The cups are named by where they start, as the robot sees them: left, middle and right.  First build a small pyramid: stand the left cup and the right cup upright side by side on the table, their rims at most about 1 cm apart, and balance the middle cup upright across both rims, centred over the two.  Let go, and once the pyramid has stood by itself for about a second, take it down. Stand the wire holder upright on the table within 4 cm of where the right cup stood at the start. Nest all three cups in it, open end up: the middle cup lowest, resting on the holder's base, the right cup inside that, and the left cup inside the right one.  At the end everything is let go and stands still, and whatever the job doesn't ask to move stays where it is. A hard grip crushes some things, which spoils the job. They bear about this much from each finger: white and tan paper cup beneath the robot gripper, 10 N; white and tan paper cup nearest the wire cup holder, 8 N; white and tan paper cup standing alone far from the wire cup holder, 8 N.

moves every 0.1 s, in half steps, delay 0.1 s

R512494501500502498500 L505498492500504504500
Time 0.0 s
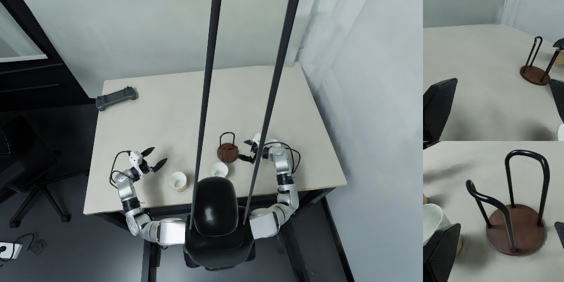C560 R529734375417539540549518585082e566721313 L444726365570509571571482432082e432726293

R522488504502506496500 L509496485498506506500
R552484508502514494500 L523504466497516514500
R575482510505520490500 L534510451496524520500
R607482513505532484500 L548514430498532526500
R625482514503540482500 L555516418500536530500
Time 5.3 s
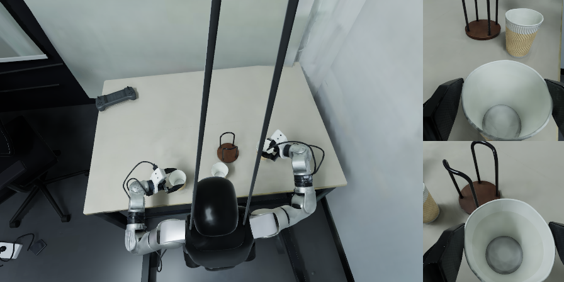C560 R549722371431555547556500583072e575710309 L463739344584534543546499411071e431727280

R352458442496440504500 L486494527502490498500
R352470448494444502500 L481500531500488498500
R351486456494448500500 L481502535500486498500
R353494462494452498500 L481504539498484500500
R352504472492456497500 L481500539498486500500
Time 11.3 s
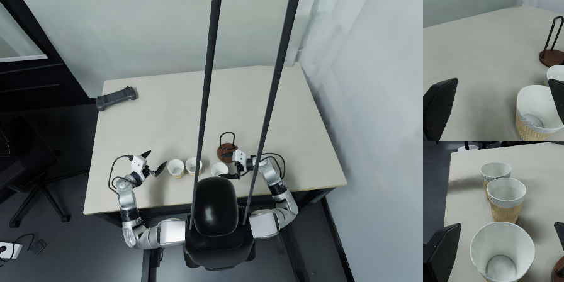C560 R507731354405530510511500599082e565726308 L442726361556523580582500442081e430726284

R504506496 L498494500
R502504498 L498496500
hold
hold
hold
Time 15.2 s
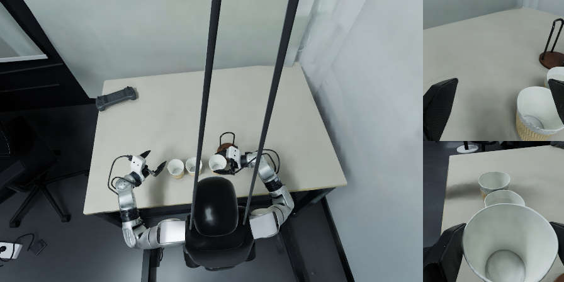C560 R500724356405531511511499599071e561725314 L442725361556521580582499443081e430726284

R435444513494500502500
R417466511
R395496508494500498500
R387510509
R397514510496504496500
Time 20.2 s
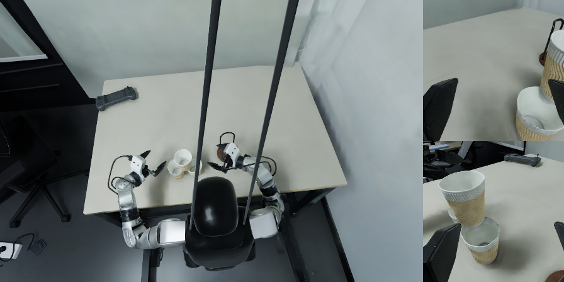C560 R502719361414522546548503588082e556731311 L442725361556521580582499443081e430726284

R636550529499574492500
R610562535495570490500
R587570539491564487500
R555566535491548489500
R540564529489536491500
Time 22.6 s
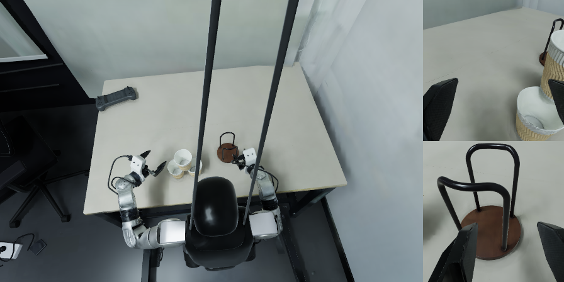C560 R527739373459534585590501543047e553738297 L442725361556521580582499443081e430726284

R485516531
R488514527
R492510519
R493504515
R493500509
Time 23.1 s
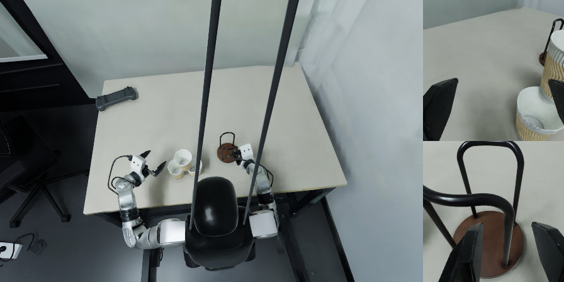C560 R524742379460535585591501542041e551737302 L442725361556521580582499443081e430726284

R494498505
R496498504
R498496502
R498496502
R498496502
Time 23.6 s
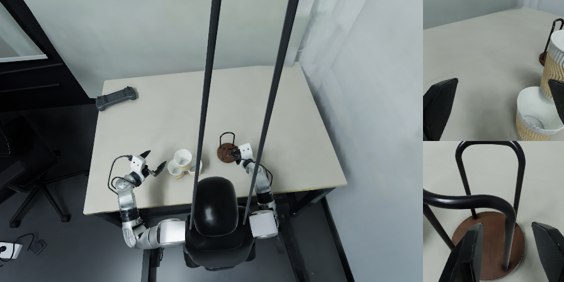C560 R524743379460535585591501542041e551737302 L442725361556521580582499443081e430726284

R498496502
hold
hold
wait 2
R500500500500500500460
R500500500500500500460
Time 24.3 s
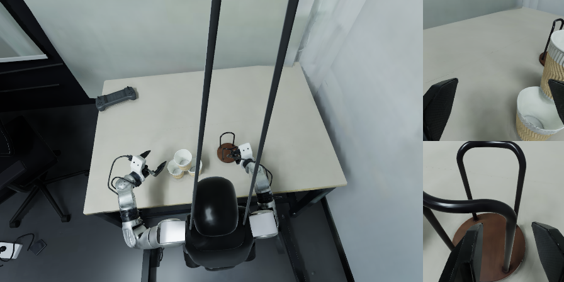C560 R524742379460535585591501542035e551737302 L442725361556521580582499443081e430726284

R500500500500500500473
R500500500500500500492
R500500500500498500495
R500500500500498500495
R500488500500500500495
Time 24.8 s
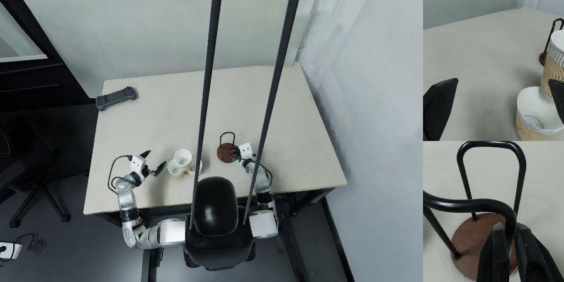C560 R524742380460535585591501542006e551737303 L442725361556521580582499443081e430726284

R500476500
R506468502
R510460505504498502495
R535470515504494502495
R556482523504490502495
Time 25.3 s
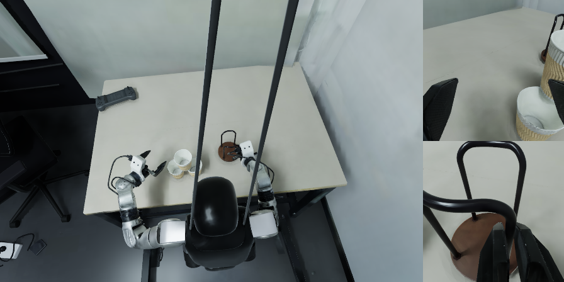C560 R526739380460536584590501543006e552736305 L442725361556521580582499443081e430726284

R590494529504488502495
R608496531504486504495
R629494516504486504495
R640492501506486504495
R635486487508486505495
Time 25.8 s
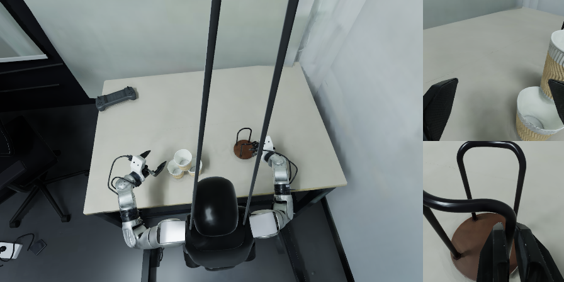C560 R547740384452537579586502551006e563729306 L442725361556521580582499443081e430726284

R626484480506488502495
R606480476506492502495
R594478475506494500495
R562490483506496500495
R539504491
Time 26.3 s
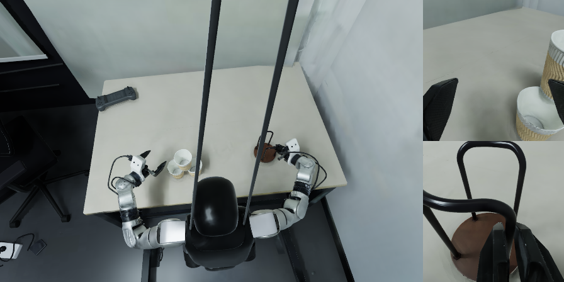C560 R570739379445535575581503558006e571721306 L442725361556521580582499443081e430726284

R516514497
R510512501
R508508503
R508504503
R506504500
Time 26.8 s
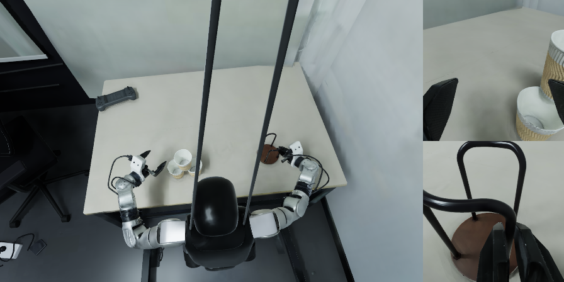C560 R573742379444533576581502559006e570721307 L442725361556521580582499443081e430726284

R506504498
R506502496
R506502496
R506502498
R506504498
R506504498
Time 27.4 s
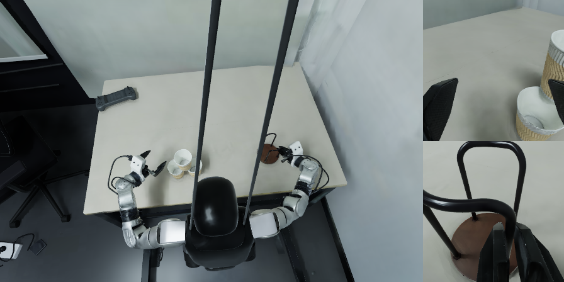C560 R573742379444533576581501559006e570721308 L442725361556521580582499443081e430726284

R504502496
R504502498
R504502498
R504502498
hold
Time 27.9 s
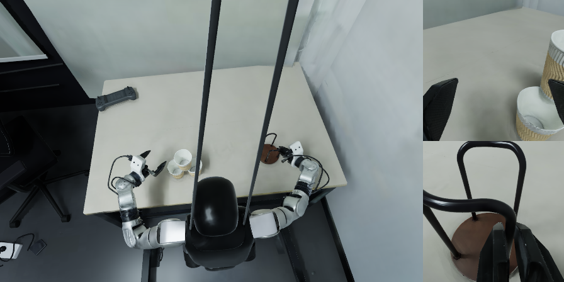C560 R573742379444533576581501559006e570721308 L442725361556521580582499443081e430726284

hold
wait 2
R500502500500500500540
R500502500500500500540
R507490489502498498540
R514480477504498498540
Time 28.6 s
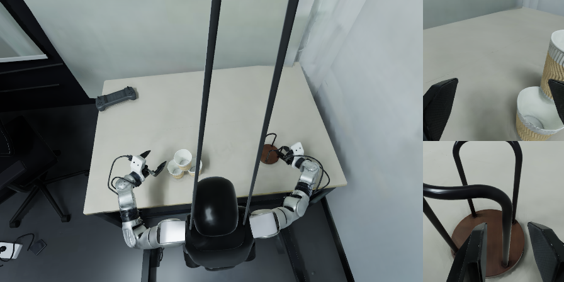C560 R574744378445535576582503558041e571721307 L442725361556521580582499443081e430726284

R521470466506498500535
R521462464508496503521
R500464454510488505507
R479468442511480507500
R444470425515466511500
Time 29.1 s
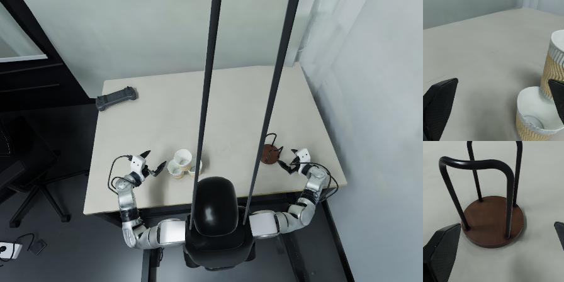C560 R578742368443535574580503560082e574721299 L442725361556521580582499443081e430726284

R423468416519458514500
R397458428521454514500
R384448445519454512500
R366436475515456507500
R354434492509458507500e507490509
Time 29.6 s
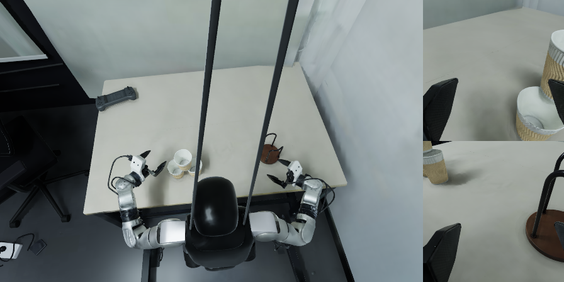C560 R560737353421524556559503581082e573724287 L442725361556521580582499443081e430726284

R347434512504462504500e509486539
R346434520500466502500
R346440522498470502500
R350448518494472498500
R351456510492474495500
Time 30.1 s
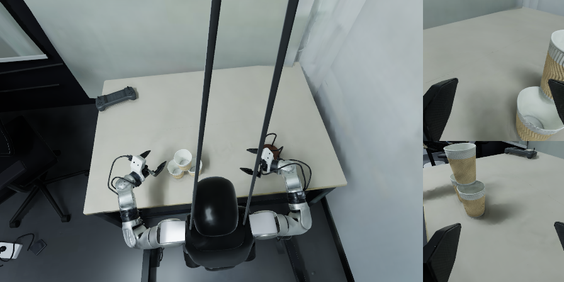C560 R528722358409522534535499594082e572722298 L442725361556521580582499443081e430726284

R349462506491476491500
R346470498491480489500
R346474494491482487500
R354480490491484485500
R362482493491486483500
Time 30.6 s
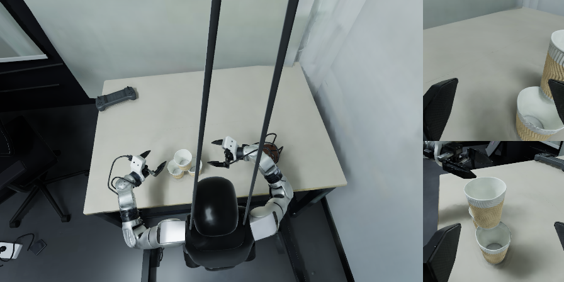C560 R493712359406529517518499598082e559718322 L442725361556521580582499443081e430726284

R386488497493490485500
R406490498495492490500
R441504505498496494500
R463512507
R481506507
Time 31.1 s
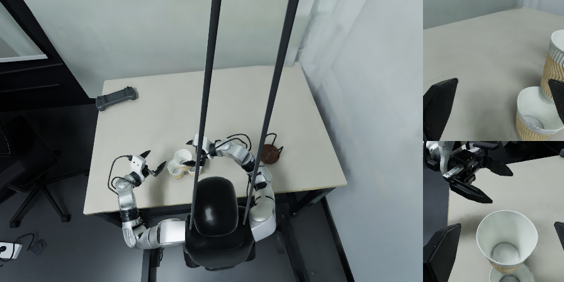C560 R472711358408538508510503599082e542711333 L442725361556521580582499443081e430726284

R488494501
R492488501
R494486500
R494486500
R494486500
R494486502
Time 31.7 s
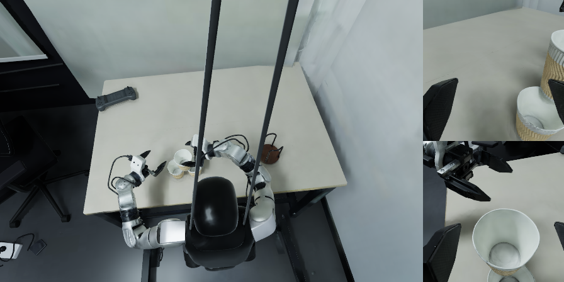C560 R471712359408538508510503599082e541712333 L442725361556521580582499443081e430726284

R496488502
R498492500
hold
hold
hold
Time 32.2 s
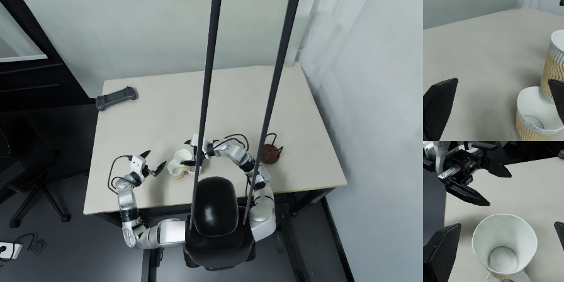C560 R470711359408537509510501599082e541712333 L442725361556521580582499443081e430726284

hold
R494514500
R488526501
R484538503
R486540505
R488536503
R488530503
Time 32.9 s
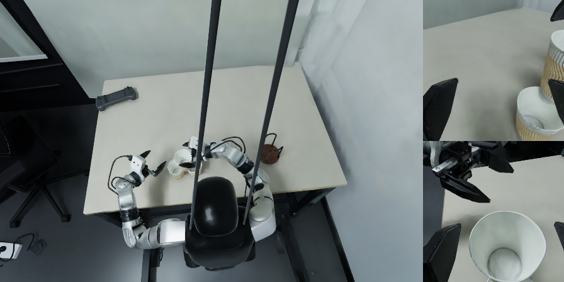C560 R468716359407537509510502599082e539714332 L442725361556521580582499443081e430726284

R490524501
R492520501
R498514502
R500510500
R500508500
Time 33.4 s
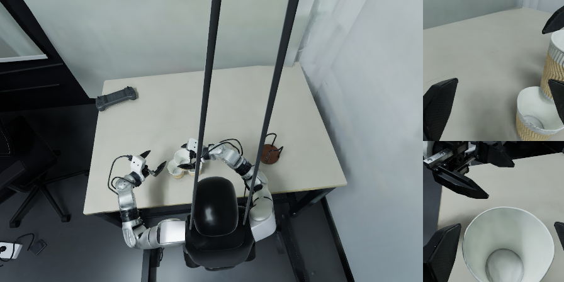C560 R466719359407537509510501599082e538716331 L442725361556521580582499443081e430726284

R500506500
R500506500
R500506500
R500504500
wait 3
R500500500500500500488
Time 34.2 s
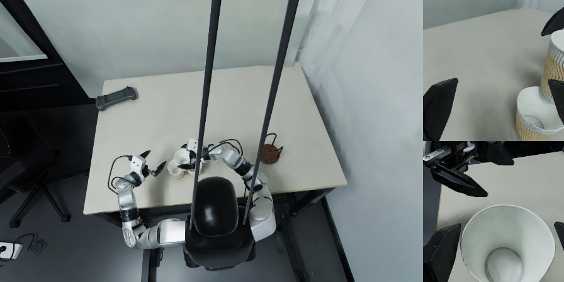C560 R466720359408537509510501599082e538716331 L442725361556521580582499443081e430726284

R500500500500500500488
R500500500500500500492
hold
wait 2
R500484500
R500466500
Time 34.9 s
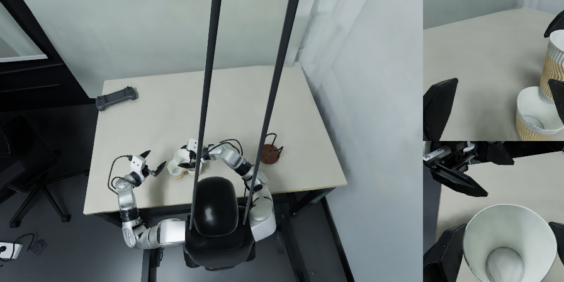C560 R466720359408537509510501599071e539716331 L442725361556521580582499443081e430726284

R516462505
R531466509
R566480521
R590482529
R619482540
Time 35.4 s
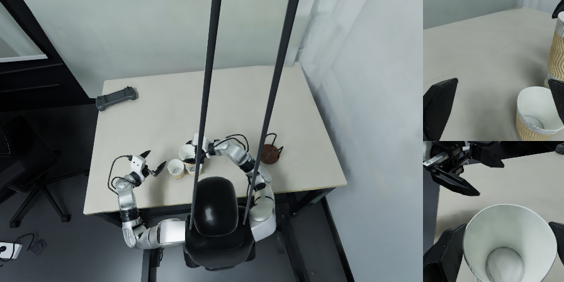C560 R474715363408539511512501599071e543713332 L442725361556521580582499443081e430726284

R633480543500498504500
R645470544500510504500
R645458542502520504500
R648452536502538502500
R648450532502552504500
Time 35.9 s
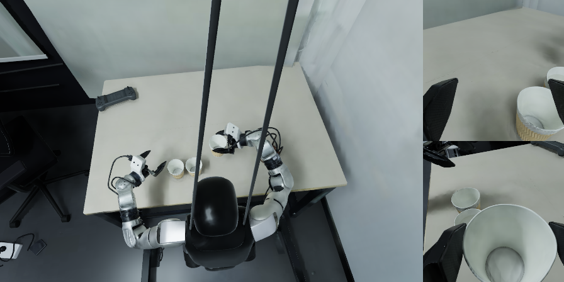C560 R505711373410539518520501598071e561708326 L442725361556521580582499443081e430726284

R652458528502566504500
R652464528502574504500
R656472531504580504500
R658474533504584504500
R650478530506580502500
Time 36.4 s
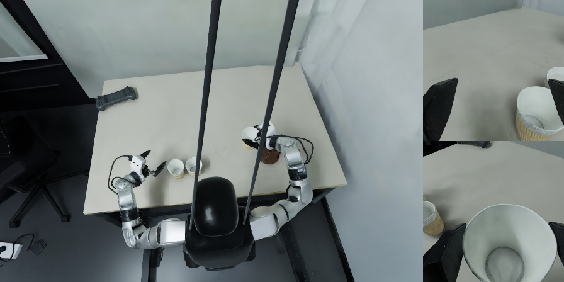C560 R538707378431539561567502574071e573707314 L442725361556521580582499443081e430726284

R642482527504574500500
R613490519502556500500
R589498515500544500500
R554516508500526500500
R530528502500514500500
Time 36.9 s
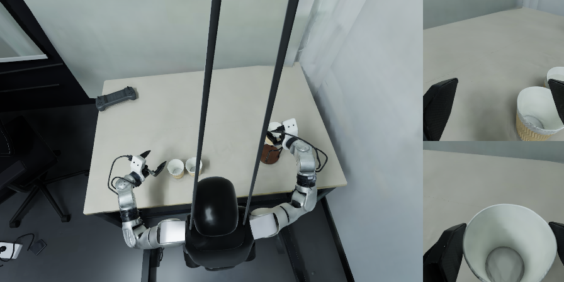C560 R561706383463538585592502539071e575708310 L442725361556521580582499443081e430726284

R514518499
R508500501
R506494500
R506496500
R504496498
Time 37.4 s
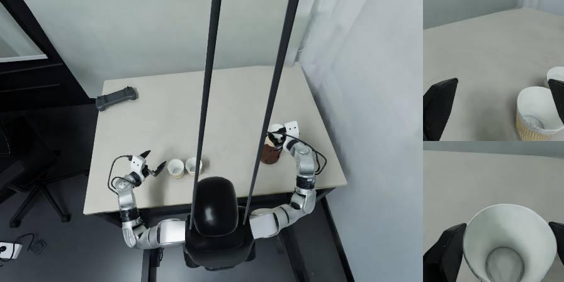C560 R563710383466538586593503536071e575711309 L442725361556521580582499443081e430726284

R504496498
R504496498
hold
hold
hold
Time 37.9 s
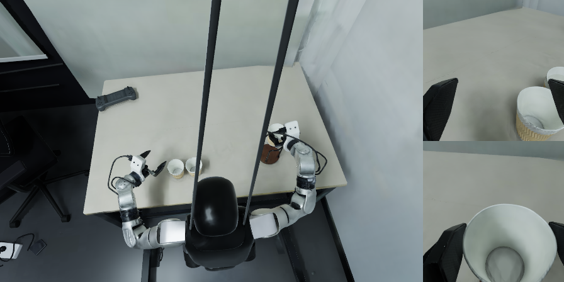C560 R564709383467537587594502535071e575711308 L442725361556521580582499443081e430726284

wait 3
R500516500
R502532502
R500548504
R498554504
R496562504
R498560504
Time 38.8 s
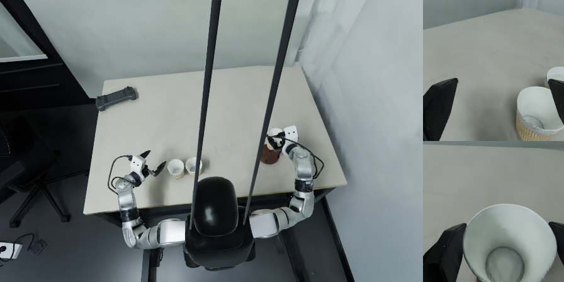C560 R564719382468538586594503534071e574715306 L442725361556521580582499443081e430726284

R498562504
R498564504
R496558504
R496554502
R496544502
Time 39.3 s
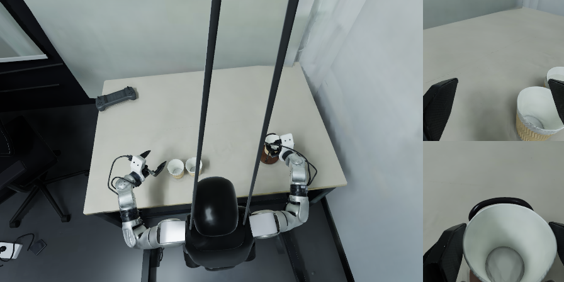C560 R565732383468538587594503534071e572722302 L442725361556521580582499443081e430726284

R496534502
R498526502
R496520500
R494512500
R494506500
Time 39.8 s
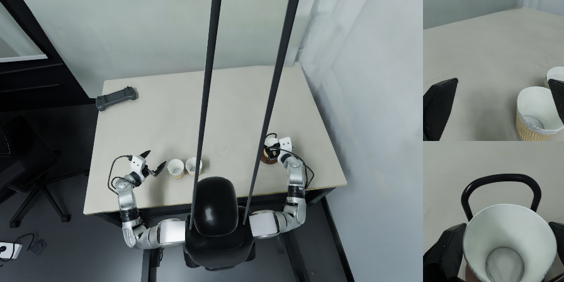C560 R565738383468537587594502533071e570724301 L442725361556521580582499443081e430726284

R494504500
R494504500
R494504500
R494504500
R494504500
R494504500
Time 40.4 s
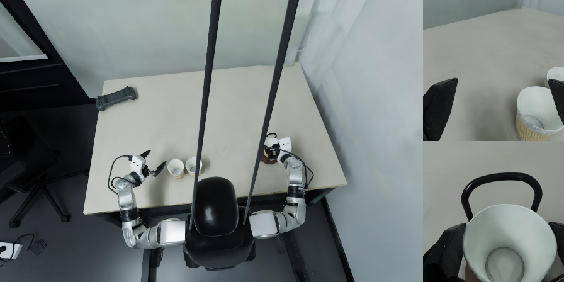C560 R565738383468537587594502534071e570724301 L442725361556521580582499443081e430726284

R496504498
R496504498
R498502498
hold
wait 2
R500502500498500500511
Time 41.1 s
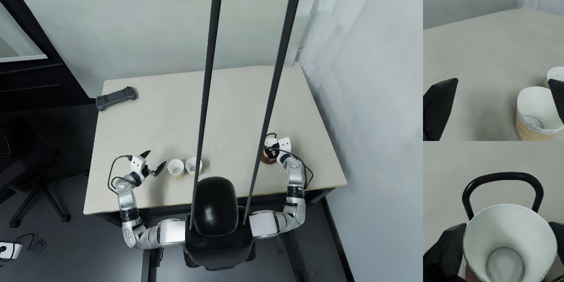C560 R564739383468537587594502534071e570724301 L442725361556521580582499443081e430726284

R500502500500500500511
R502480500502500498508
R504462500
R504438498
R504426496
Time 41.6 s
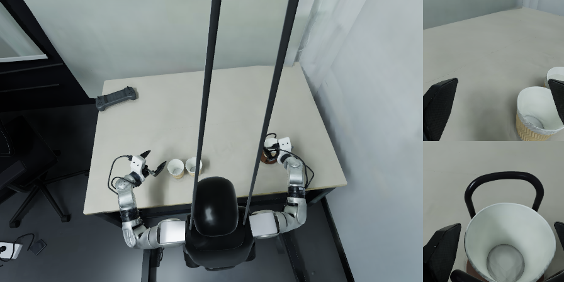C560 R564737382468539586594501535082e571723301 L442725361556521580582499443081e430726284

R486428495504494502500
R470438494504488502500
R431446490506472504500
R403448486508458503500
R367456479508444505500
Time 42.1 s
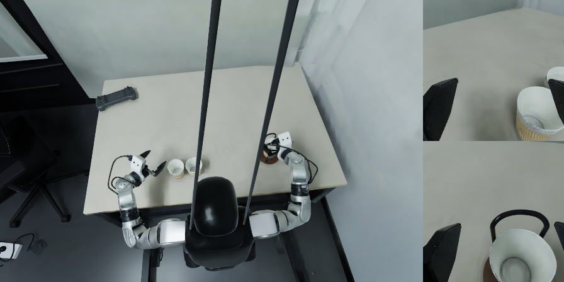C560 R558725381458537583590502544082e573720303 L442725361556521580582499443081e430726284

R350464472506438504500
R345488461506442504500
R347510454504446504500
R350526448504456504500
R350524446504464502500
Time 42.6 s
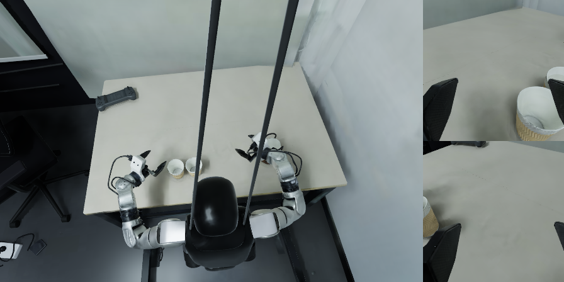C560 R527722374427533560564503577082e569721308 L442725361556521580582499443081e430726284

R350524446504472500500
R352522448504474498500
R360522451502478496500
R367520453502480496500
R393520461502484496500
